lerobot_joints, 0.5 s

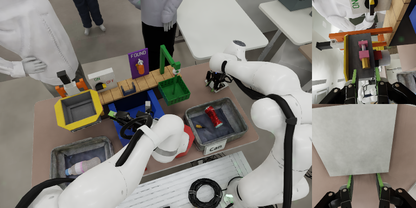R joints -8 23 -3 -106 16 123 60, 611 -487 12, -5 22 -97, -98 -21 0, 47. L joints -59 15 -4 -113 76 72 -38, 462 123 254, 63 78 0, 0 0 -100, 32. Camera 53 45 988, 48 -15 -86, -29 -96 0
{"right_j1.pos": -7.9, "right_j2.pos": 23.1, "right_j3.pos": -3.4, "right_j4.pos": -105.6, "right_j5.pos": 16.1, "right_j6.pos": 122.5, "right_j7.pos": 59.8, "right_grip.pos": 54, "left_j1.pos": -59.1, "left_j2.pos": 15.5, "left_j3.pos": -3.5, "left_j4.pos": -112.8, "left_j5.pos": 75.6, "left_j6.pos": 71.6, "left_j7.pos": -38.5, "left_grip.pos": 37}

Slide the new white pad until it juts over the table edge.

{"right_j1.pos": -9.3, "right_j2.pos": 24.9, "right_j3.pos": -5.0, "right_j4.pos": -102.8, "right_j5.pos": 17.7, "right_j6.pos": 122.1, "right_j7.pos": 63.4, "right_grip.pos": 53, "left_j1.pos": -58.8, "left_j2.pos": 15.5, "left_j3.pos": -3.5, "left_j4.pos": -112.7, "left_j5.pos": 75.6, "left_j6.pos": 71.6, "left_j7.pos": -38.5, "left_grip.pos": 37}
